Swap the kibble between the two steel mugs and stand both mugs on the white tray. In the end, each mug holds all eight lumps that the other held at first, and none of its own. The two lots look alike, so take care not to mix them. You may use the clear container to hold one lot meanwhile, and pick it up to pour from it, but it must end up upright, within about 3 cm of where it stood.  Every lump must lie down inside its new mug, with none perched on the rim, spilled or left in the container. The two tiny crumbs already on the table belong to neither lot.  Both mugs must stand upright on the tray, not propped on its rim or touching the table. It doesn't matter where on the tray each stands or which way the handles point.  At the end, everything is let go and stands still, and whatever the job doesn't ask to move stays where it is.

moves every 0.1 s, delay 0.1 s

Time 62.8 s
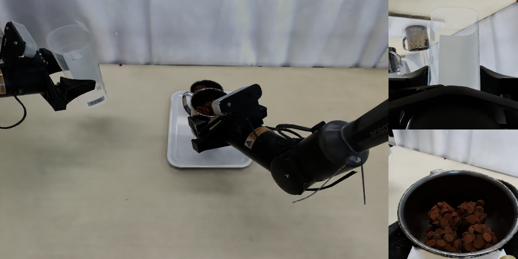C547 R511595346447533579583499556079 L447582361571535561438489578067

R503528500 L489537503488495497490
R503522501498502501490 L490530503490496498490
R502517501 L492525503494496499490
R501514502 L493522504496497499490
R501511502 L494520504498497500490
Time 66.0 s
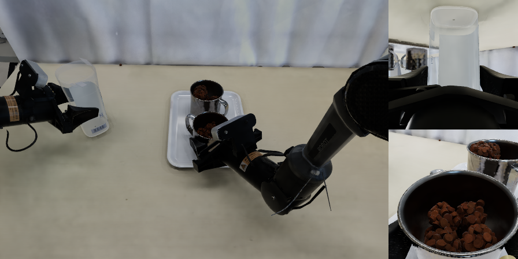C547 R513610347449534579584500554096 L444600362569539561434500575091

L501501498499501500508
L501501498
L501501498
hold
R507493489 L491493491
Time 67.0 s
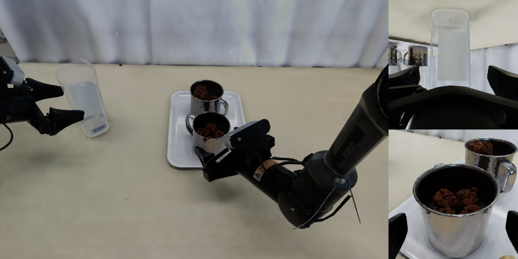C547 R519604337449535579584500554098 L435593355569540560434500575099

R513452480 L486452480
R508468488 L493466487
R505487493 L499482492
R502499496 L501493497
R502501497 L501496499
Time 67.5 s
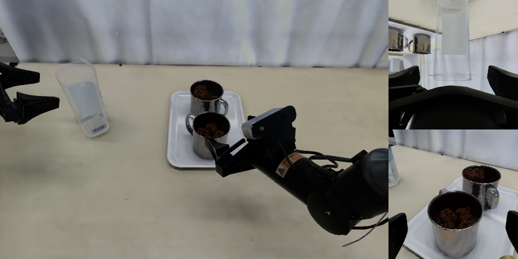C547 R522592333449532580584500554098 L431582351569540560434501575099

R501500498 L502495499
L502495499
L502496499
L501498500
hold
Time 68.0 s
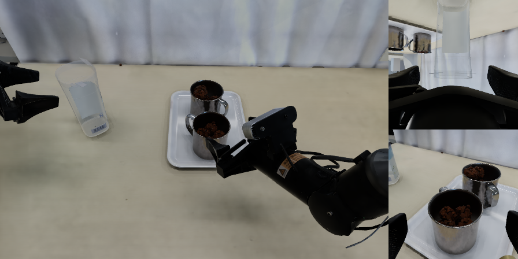C547 R522592333449533580584500554098 L431581351570539560434501575099

hold
hold
R500497508493502502460
R499493516486505504460
R497491523481508506460
R497489526480509506474
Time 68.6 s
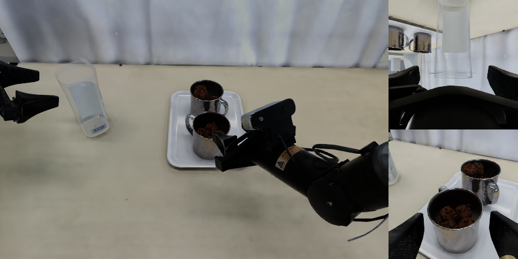C547 R521590336451541577586509550052 L432581351570539560434501575099

R498490525480510506488
R500490524480510506500
R500490524480511505500
R500489524480511505500
R498488523481511504500
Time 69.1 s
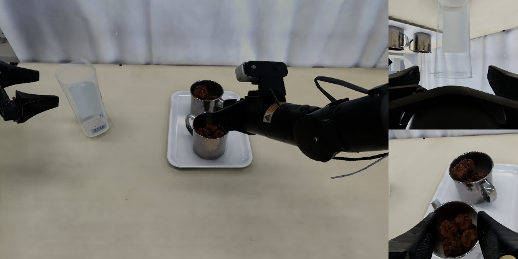C547 R519586345458559569591528531040 L432581351570539560434501575099

R499489523481513504500
R499492522481512502500
R499496521480513502500
R499497520480513502500
R499497519480513502500
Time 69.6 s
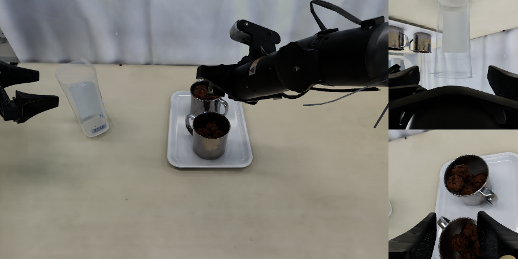C547 R517581353466574558593537507040 L432581351570539560434501575099

R499498519480514502500
R499499519480514502500
R499502518480515503500
R498503517480515503500
R498507517480515503500
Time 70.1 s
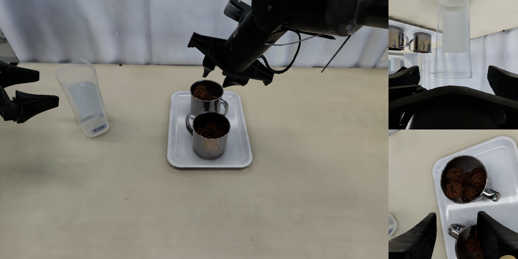C547 R514580360473587542590538479040 L432581351570539560434501575099

R497510517481514503500
R497516516484512502500
R497520514487510502500
R497521512490508501500
R499518511492507501500
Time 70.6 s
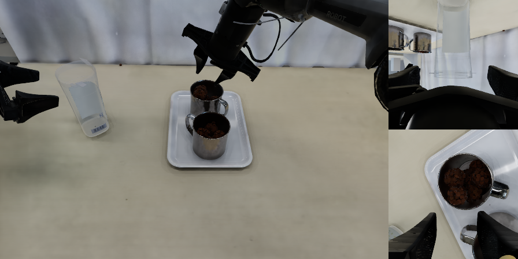C547 R511585366476593527584534457040 L432580351570539560434501575099

R501512508495505501500
R502510506497503500500
R502509506
R501509506
R501510506
